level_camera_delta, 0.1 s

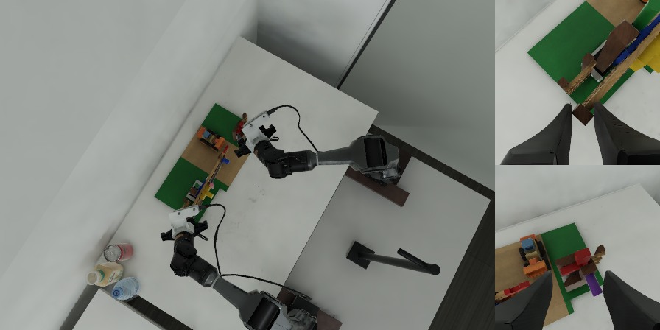R -1 1250 314, -37 72 59, 83 -3 56, 46. L -199 1304 40, -12 86 49, 97 -1 25, 19. Camera 1440, 0 99 17, 100 0 0

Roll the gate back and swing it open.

R507507500498480500521 L511501496500487501498
